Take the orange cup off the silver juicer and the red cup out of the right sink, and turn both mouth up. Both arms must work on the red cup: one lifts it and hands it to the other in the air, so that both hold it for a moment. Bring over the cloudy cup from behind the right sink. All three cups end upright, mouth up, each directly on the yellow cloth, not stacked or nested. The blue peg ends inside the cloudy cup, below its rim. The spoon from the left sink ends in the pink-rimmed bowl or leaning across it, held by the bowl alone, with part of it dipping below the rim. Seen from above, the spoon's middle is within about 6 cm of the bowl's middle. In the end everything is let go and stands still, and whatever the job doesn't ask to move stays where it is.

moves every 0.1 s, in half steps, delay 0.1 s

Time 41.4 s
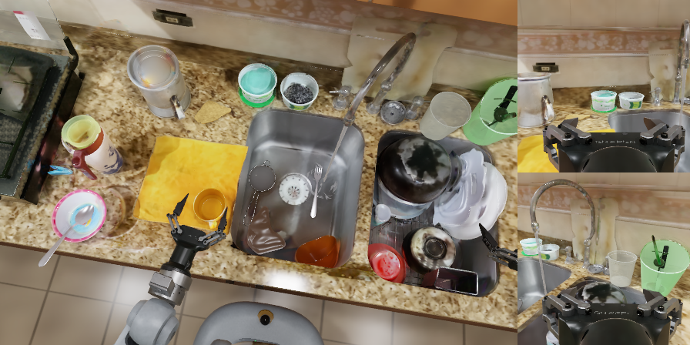C571 R638707302473536589595496531102e619707161 L471720310532514594595501468100e405708159

R505496548485490496500e588394521
R504502554483490494500e586382534
R503506562481490495500e582372548
R500510569479492495500e574364564
R497516575479496493500e563362580
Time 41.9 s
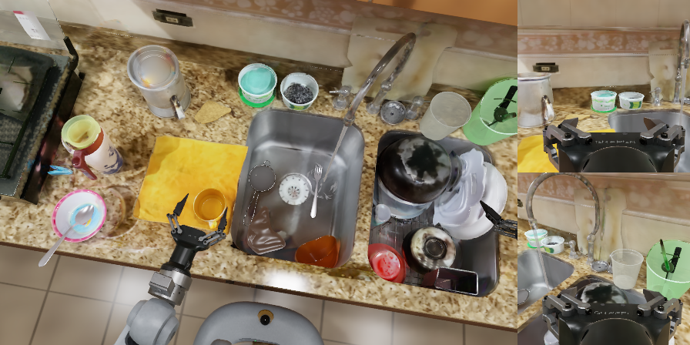C571 R638705316467547582592498538102e636681170 L471720310532514594595501468100e405708159

R494520580478496491500e549364594
R488528583478496489500e535368608
R489530587478500489500e518376619
R481532588480500489500e503386625
R479534586482502487500e487398627
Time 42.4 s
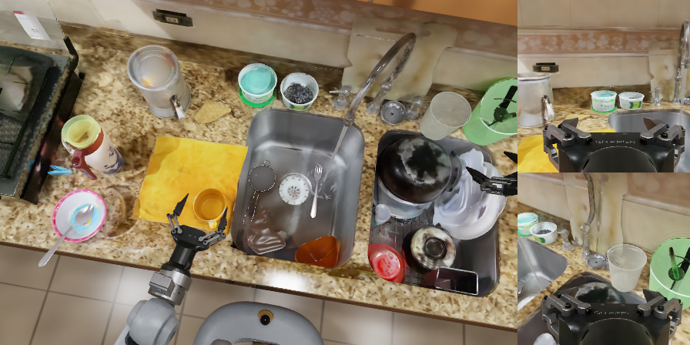C571 R633710341471564571592498539102e643647199 L471720310532514594595501468100e405708159

R476536582483502484500e474414625
R471536579485502484500e466428620
R469534574488502488500e460442611
R467532566490500487500e456456600
R472528557494502489500e458466585
